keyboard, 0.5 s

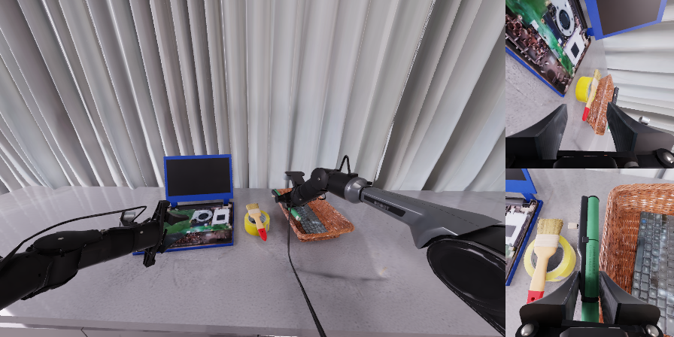R 135 339 470, -29 78 56, 95 15 28, 22. L -210 310 324, 47 44 76, 25 -90 37, 48. Camera 472, 0 37 93, 100 0 0

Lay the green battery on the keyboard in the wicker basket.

R> d89 f28 w43 i1 e10 l6 x22
